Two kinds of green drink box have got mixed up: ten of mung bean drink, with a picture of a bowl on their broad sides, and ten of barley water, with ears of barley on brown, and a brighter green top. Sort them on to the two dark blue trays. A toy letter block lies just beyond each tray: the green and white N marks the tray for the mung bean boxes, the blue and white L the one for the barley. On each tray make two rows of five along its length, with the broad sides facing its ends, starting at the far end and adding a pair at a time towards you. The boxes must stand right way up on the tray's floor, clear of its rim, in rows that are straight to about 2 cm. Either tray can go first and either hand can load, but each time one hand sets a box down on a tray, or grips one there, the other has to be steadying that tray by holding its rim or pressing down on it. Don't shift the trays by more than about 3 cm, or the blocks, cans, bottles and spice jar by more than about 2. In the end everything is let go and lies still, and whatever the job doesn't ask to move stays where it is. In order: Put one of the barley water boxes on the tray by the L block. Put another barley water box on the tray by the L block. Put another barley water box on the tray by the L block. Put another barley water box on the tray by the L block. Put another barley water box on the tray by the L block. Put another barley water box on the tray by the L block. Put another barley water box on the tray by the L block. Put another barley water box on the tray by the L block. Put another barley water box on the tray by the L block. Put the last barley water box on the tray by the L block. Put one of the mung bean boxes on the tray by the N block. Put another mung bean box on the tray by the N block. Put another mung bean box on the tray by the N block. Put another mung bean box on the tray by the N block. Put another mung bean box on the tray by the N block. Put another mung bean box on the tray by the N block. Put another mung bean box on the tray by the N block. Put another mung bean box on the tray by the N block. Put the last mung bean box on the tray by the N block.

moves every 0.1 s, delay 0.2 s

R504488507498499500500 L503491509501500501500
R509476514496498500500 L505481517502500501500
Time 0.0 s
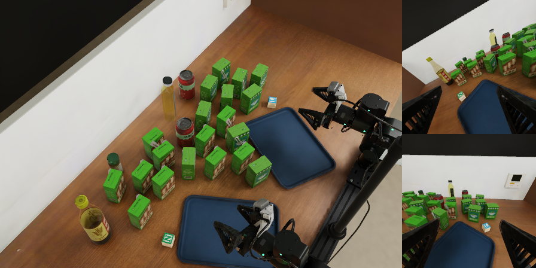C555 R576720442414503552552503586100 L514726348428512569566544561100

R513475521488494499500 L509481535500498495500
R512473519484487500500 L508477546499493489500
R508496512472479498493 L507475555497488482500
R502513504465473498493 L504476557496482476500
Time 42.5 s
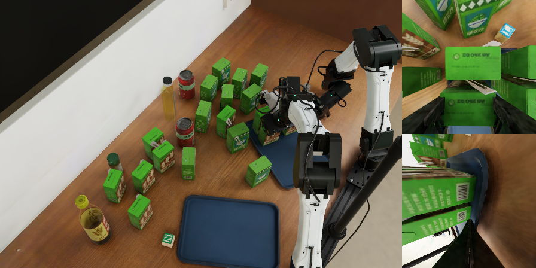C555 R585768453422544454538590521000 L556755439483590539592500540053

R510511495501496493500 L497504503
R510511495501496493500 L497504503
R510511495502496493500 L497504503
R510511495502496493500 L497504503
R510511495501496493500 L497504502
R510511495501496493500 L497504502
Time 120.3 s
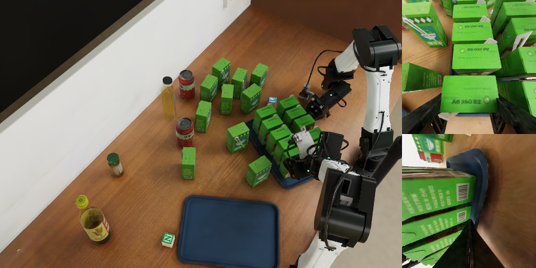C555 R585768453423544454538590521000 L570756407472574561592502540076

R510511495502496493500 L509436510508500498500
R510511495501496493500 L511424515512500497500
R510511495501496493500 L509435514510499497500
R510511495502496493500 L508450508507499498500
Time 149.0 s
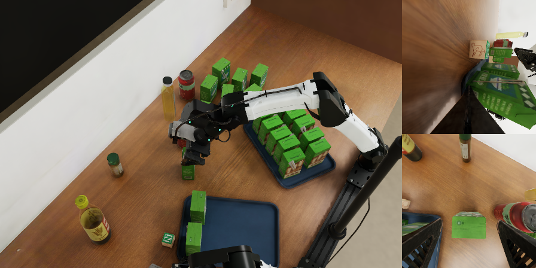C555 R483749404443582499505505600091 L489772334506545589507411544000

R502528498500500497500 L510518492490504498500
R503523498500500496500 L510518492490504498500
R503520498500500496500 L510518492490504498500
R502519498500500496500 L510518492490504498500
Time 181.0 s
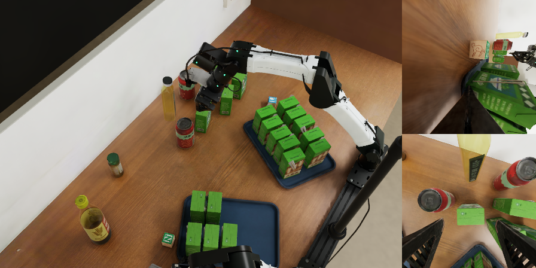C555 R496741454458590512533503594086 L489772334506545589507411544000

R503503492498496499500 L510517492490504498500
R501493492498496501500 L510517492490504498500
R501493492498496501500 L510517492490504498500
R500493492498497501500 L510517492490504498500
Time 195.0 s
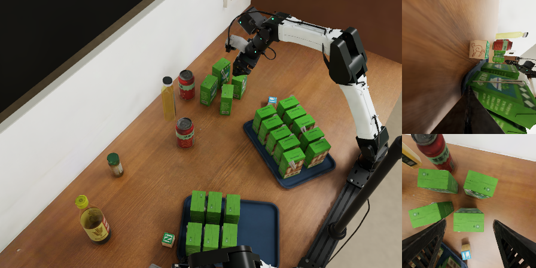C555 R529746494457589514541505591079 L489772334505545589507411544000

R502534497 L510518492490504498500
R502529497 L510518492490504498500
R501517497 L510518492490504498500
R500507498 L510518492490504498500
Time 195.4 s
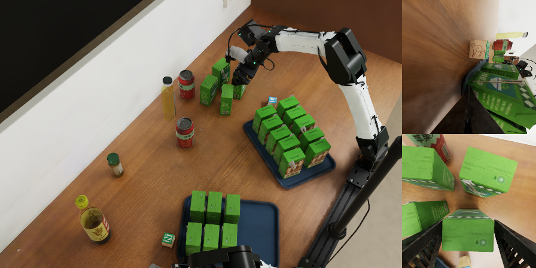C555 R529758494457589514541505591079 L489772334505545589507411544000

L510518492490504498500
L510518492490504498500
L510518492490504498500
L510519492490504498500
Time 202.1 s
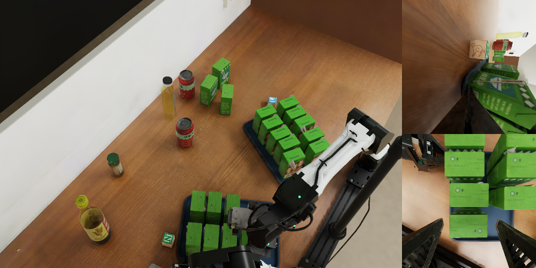C555 R527745340456590503513503599089 L489772334505545589507411544000

R500459574497498505500 L510520492490504498500
R500469582498497504500 L510520492490504498500
R501475580499495503500 L510520492490504498500
R502478577499493504500 L510520492490504498500
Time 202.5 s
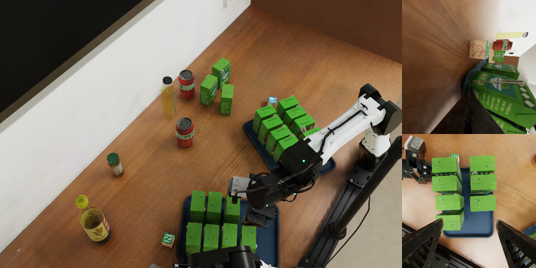C555 R524735361452588503517506598089 L489772334505545589507411544000

R501479574499492504500 L510520492490504498500
R502479574500491504500 L510520492490504498500
R500480570500491505500 L510520492490504498500
R499481567499491505500 L510520492490504498500
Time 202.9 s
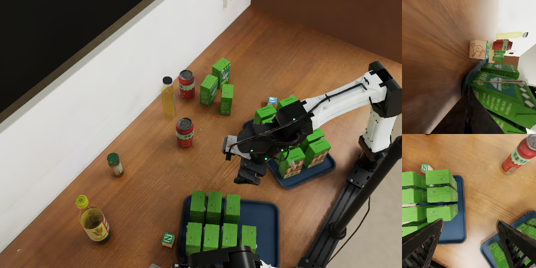C555 R522734390452587505520505598089 L489772334505545589507411544000

R499488567499490504500 L510519492490504498500
R498494568499490503500 L510519492490504498500
R497494570499490504500 L510519492490504498500
R496495569499490505500 L510519492490504498500
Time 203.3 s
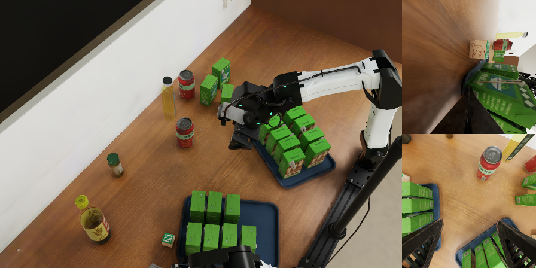C555 R519733419450586507521504598089 L489772334505545589507411544000

R493493569499489506500 L510519492490504498500
R490487569500489507500 L510519492490504498500
R488485569500489508500 L510519492490504498500
R489488568500490507500 L510519492490504498500
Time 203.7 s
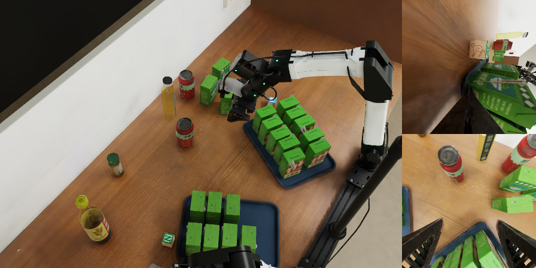C555 R519738447451587506521505598089 L489772334505545589507411544000

R492492556500491506500 L510519492490504498500
R493493546501491505500 L510519492490504498500
R494500521500491505500 L510519492490504498500
R494505504500492505500 L510519492490504498500
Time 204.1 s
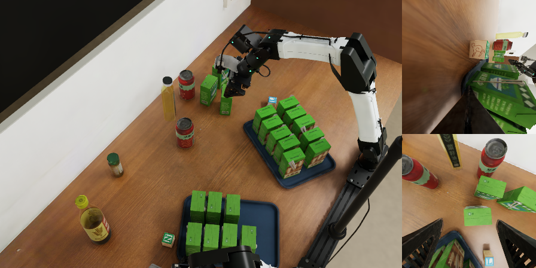C555 R518741471450586506520505598089 L489772334505545589507411544000

R494501494500493505500 L510519492490504498500
R499499489498494502500 L510519492490504498500
R500496489498495502500 L510519492490504498500
R499494490498496502500 L510519492490504498500
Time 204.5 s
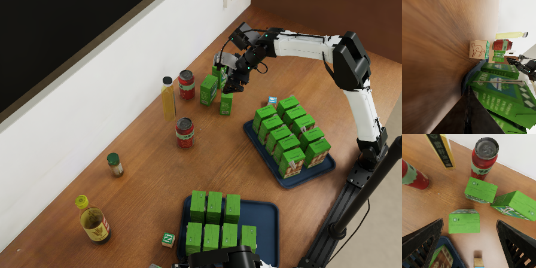C555 R517744475448585506517503599089 L489772334505545589507411544000

R499494490497496502500 L510520492490504498500
R498493490498496502500 L510520492490504498500
R499494491498496502500 L510520492490504498500
R500494494499497502500 L510520492490504498500
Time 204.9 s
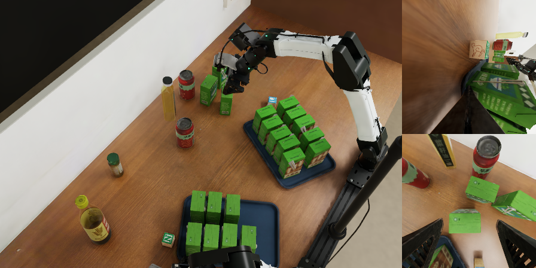C555 R517744474447585505515504599089 L489772334505545589507411544000

R501494496 L510520492490504498500
R500493498 L510521492490504498500
R500491499 L510521492490504498500
R500491500 L510521492490504498500
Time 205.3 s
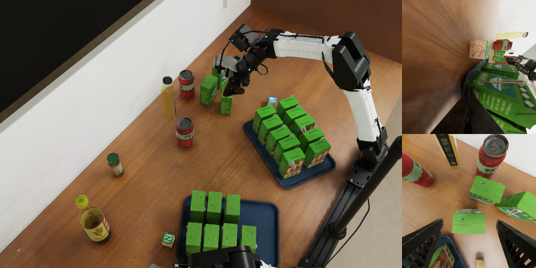C555 R517745472447585501512506599089 L489772334505545589507411544000

R500491501 L510521492490504498500
R500492501 L510521492490504498500
R500494500 L510522492490504498500
R500498500 L510522492490504498500
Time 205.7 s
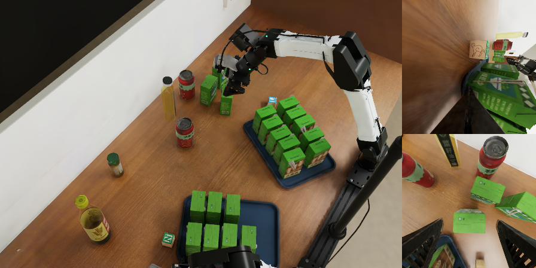C555 R517743472446584502512506599089 L489772334505545589507411544000

L510522492490504498500
L510522492490504498500
L510522492490504498500
L510521492490504498500
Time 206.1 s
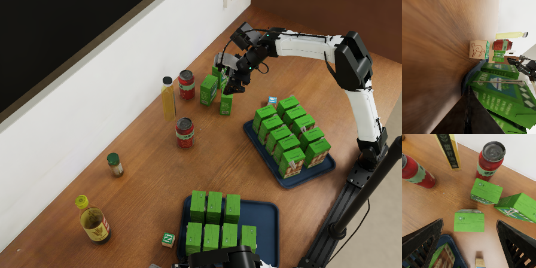C555 R517742472446584502512506599089 L489772334505545589507411544000

L510521492490504498500
R500510500 L510521492490504498500
R500520499 L510521492490504498500
R501534499 L510521492490504498500
R501543500 L510521492490504498500
R502541500 L510521492490504498500
R502539500498501497500 L510521492490504498500
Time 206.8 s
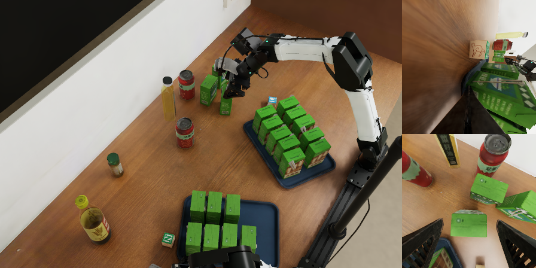C555 R517749472444583503512504599089 L489772334505545589507411544000

R501532500497501496500 L510521492490504498500
R501528500497501496500 L510521492490504498500
R502525499497501496500 L510521492490504498500
R502522500498501496500 L510521492490504498500
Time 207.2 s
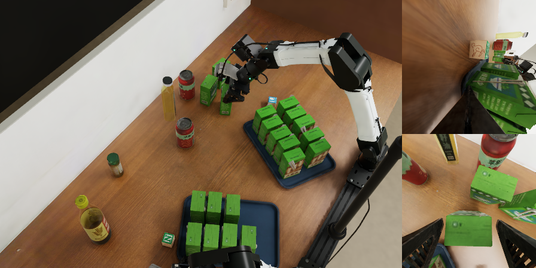C555 R517753472444583504512504599089 L489772334505545589507411544000

R501522500498501497500 L510521492490504498500
R501521500498501497500 L510521492490504498500
R502519499498501496500 L510520492490504498500
R502513499498501497500 L510520492490504498500
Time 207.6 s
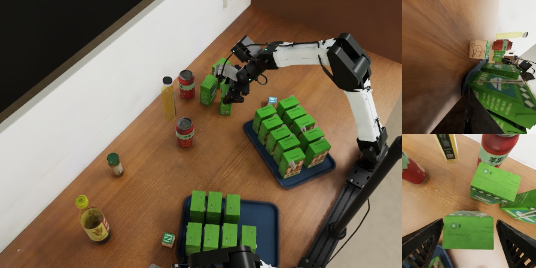C555 R517756472444583503512504599089 L489772334505545589507411544000

R501505500 L510520492490504498500
L510520492490504498500
L510520492490504498500
L510520492490504498500
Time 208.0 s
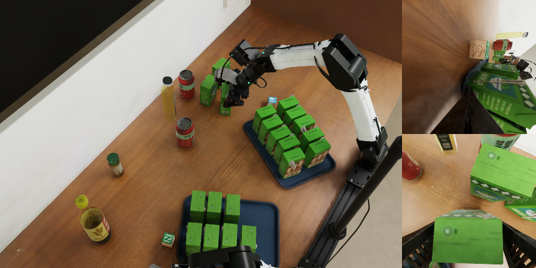C555 R518759472446584502513505599089 L489772334505545589507411544000

R499499500500500500460 L510520492490504498500
R499499500500500500460 L510520492490504498500
R497493501501499502465 L510520492490504498500
R495487502502499503476 L510519492490504498500
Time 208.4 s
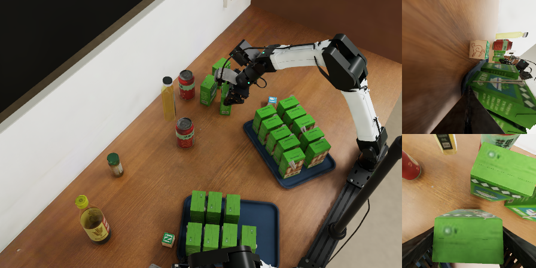C555 R518759472446584502513506599058 L489772334505545589507411544000

R493459500504499507478 L510519492490504498500
R490430499506499510478 L510519492490504498500
R496424481506499510478 L510519492490504498500
R496418468507499512490 L510519492490504498500
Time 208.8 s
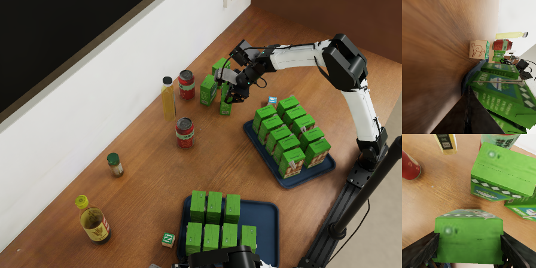C555 R520759471449586501514507599056 L489772334505545589507411544000

R499424450506499513490 L510519492490504498500
R505440437503499510490 L510519492490504498500
R510461432501501507490 L510519492490504498500
R511471432501502506490 L510519492490504498500
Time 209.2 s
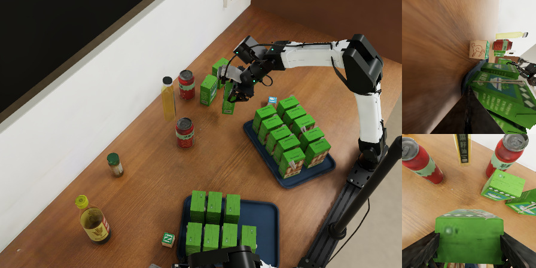C555 R520743456444583502511504599056 L489772334505545589507411544000

R512475434501503507490 L510519492490504498500
R511474436502504508490 L510519492490504498500
R510474437502505508490 L510519492490504498500
R509475437501506508490 L510519492490504498500
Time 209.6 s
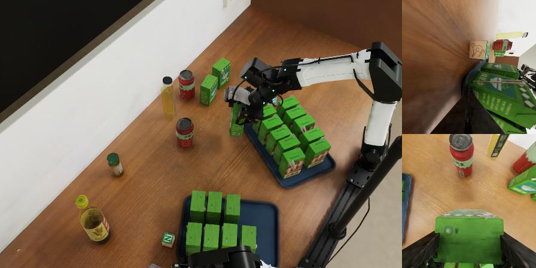C555 R526743430446584500508505600056 L489772334505545589507411544000

R509477437500506508490 L510519492490504498500
R510478438500507507490 L510520492490504498500
R507477438500507507490 L510520492490504498500
R504477438500508507490 L510520492490504498500
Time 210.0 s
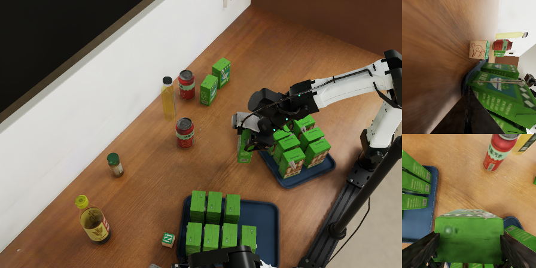C555 R531743404447585498506505600056 L489772334505545589507411544000

R502480438499508508490 L510520492490504498500
R498481438499509508490 L510520492490504498500
R490488441499509509490 L510520492490504498500
R483494443498509509490 L510520492490504498500
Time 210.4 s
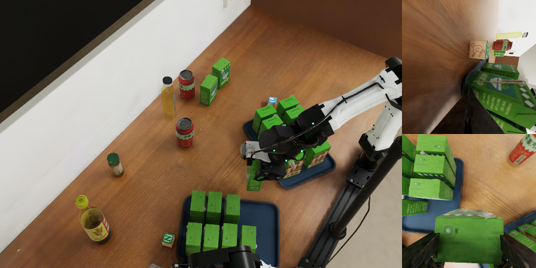C555 R537744380449586499505504600056 L489772334505545589507411544000

R477499459498509509490 L510521492490504498500
R472500470498508510490 L510521492490504498500
R474499486498507510490 L510521492490504498500
R477499494499506509490 L510521492490504498500
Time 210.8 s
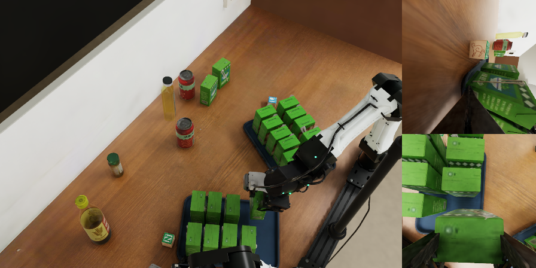C555 R535751363449586501508504600056 L489772334505545589507411544000

R482498499500504507490 L510521492490504498500
R485499502500503506490 L510522492490504498500
R485497502500502506490 L510522492490504498500
R486496502500502506490 L510522492490504498500
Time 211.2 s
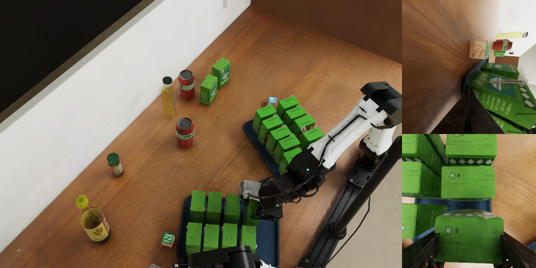C555 R532757361448586502511504599056 L489772334505545589507411544000

R491503504501501503490 L510522492490504498500
R495509504501501501490 L510522492490504498500
R496505505 L510522492490504498500
R497504505 L510521492490504498500
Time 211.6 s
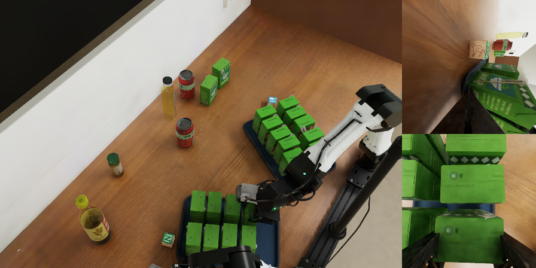C555 R531759360447585501511505599056 L489772334505545589507411544000

R498504505 L510521492490504498500
R498504505 L510521492490504498500
R498504505 L510521492490504498500
R498504505 L510521492490504498500
R499504505 L510521492490504498500
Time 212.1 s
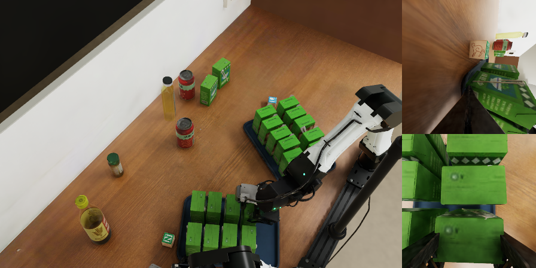C555 R530759360447584501511505599056 L489772334505545589507411544000

R499504505 L510521492490504498500
R496500501501501501525 L510521492490504498500
R494496498501501502525 L510521492490504498500
R494475497500501504518 L510521492490504498500
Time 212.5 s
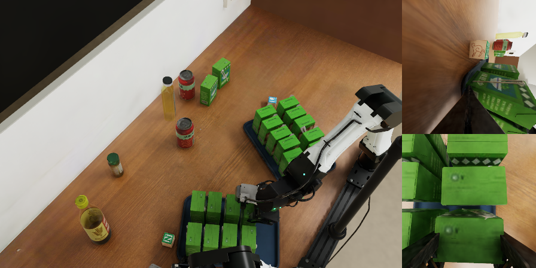C555 R530759360446584501511505599061 L489772334505544589507411544000

R493449496498501506500 L510521492490504498500
R492431495497501508500 L510521492490504498500
R489417492494501511500 L510521492490504498500
R489419497494501512500 L510521492490504498500
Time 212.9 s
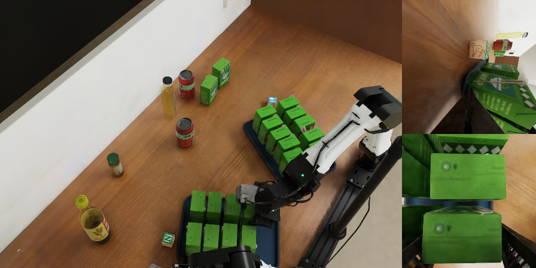C555 R532757362451587505511501599079 L489772334505545589507411544000

R492429502495501511500 L510521492490504498500
R492446526497502507500 L510521492490504498500
R490457547498503506500 L510521492490504498500
R483461565499504506500 L510521492490504498500
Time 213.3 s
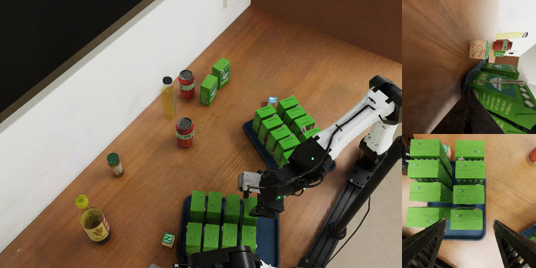C555 R532742363448585503512503599079 L489772334505544589507411544000

R483465572499503506500 L510521492490504498500
R483469572500502505500 L510521492490504498500
R482470571500501506500 L510521492490504498500
R480478570500501505500 L510521492490504498500
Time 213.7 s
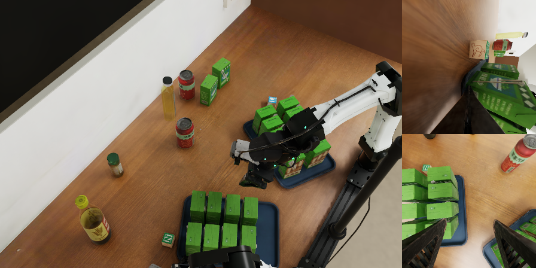C555 R524735388446584509523504597079 L489772334505544589507411544000

R478482570500501504500 L510521492490504498500
R476483570500501504500 L510521492490504498500
R473484569500501504500 L510521492490504498500
R474487570500501505505 L510521492490504498500
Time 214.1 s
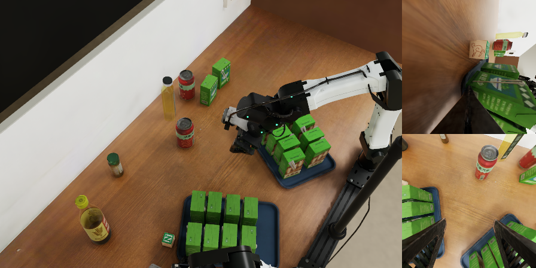C555 R519734415447584515531503595079 L489772334505544589507411544000

R474486570500502505505 L510521492490504498500
R475487571500502505500 L510521492490504498500
R475487571500502505500 L510521492490504498500
R477489571500501504500 L510521492490504498500
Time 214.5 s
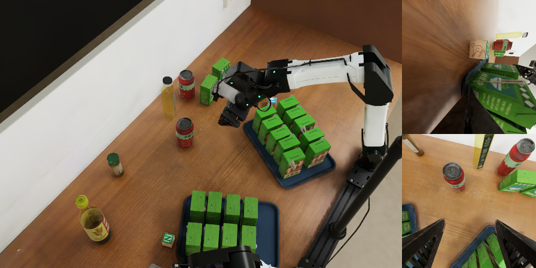C555 R512735442448583520540503592083 L489772334505544589507411544000

R477490572501501504500 L510521492490504498500
R477491571501501505500 L510521492490504498500
R478492570501500505500 L510520492490504498500
R481493557501499504500 L510520492490504498500
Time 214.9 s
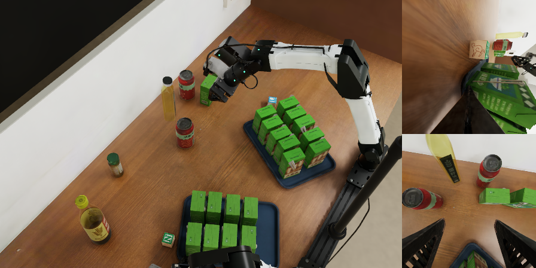C555 R505737468449583523546503589083 L489772334505544589507411544000

R483494546501498504500 L510520492490504498500
R488500523501497504500 L510520492490504498500
R492506508500496504500 L510520492490504498500
R495502500500496503500 L510520492490504498500
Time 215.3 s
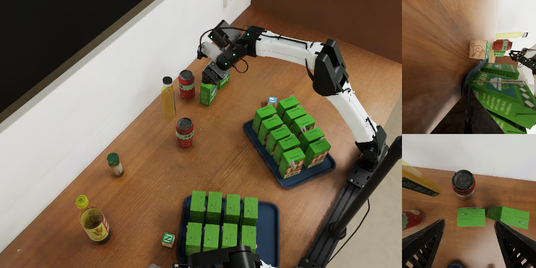C555 R501741486450583525549504587083 L489772334505544589507411544000

R499502496499497501500 L510520492490504498500
R499497498 L510520492490504498500
R499496498 L510520492490504498500
R499495498 L510520492490504498500
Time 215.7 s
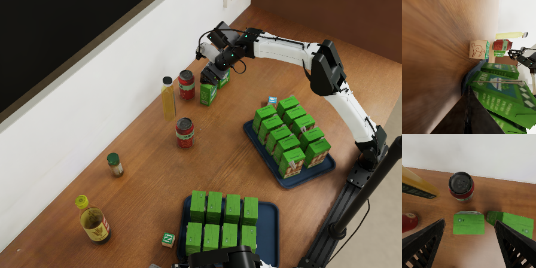C555 R500743486448582524548504588083 L489772334505544589507411544000

R499495498 L510519492490504498500
R499494499 L510519492490504498500
R499494499 L510519492490504498500
R500493500 L510519492490504498500
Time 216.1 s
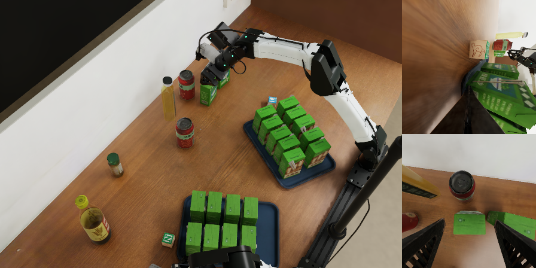C555 R500744485448582523547505588083 L489772334505544589507411544000

R500494501 L510519492490504498500
R500494501 L510519492490504498500
R500494501 L510519492490504498500
R501494501 L510519492490504498500
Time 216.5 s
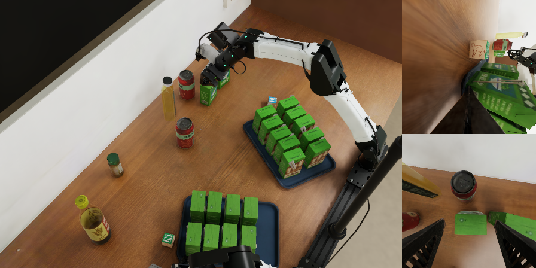C555 R500743485448582523546505589083 L489772334505544589507411544000

R500494501 L510519492490504498500
R500494501 L510519492490504498500
R500494501 L510518492490504498500
R500494501 L510519492490504498500
R500494501 L510519492490504498500
R500494500 L510518492490504498500
R500495500 L510519492490504498500
R500495500 L510519492490504498500
R500496500 L510519492490504498500
L510519492490504498500
L510519492490504498500
L510519492490504498500
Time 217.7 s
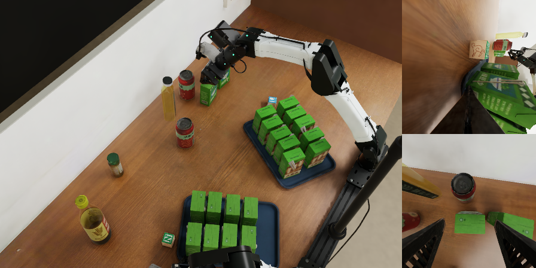C555 R500742485447581523546505589083 L489772334505544589507411544000

L510519492490504498500
R501509500499500499500 L510519492490504498500
R502516500 L510519492490504498500
R502530500498500496500 L510520492490504498500
R504542498497500494500 L510520492490504498500
R502541499497500495500 L510520492490504498500
